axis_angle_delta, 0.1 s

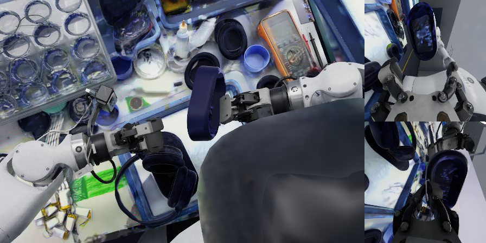R 325 -58 189, 12 93 -34, 33 28 90, 3. L 314 66 229, 3 -100 -5, 1 -5 100, 109. Camera 146 72 1029, 21 -6 -98, -26 -97 0

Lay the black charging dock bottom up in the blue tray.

right position: 0.4 0.1 1.3; rotation: 0.63 -0.61 0.48 9.2; gripper: 0.0
left position: 1.9 -1.9 1.7; rotation: -0.22 -0.02 -0.97 4.6; gripper: 11.7
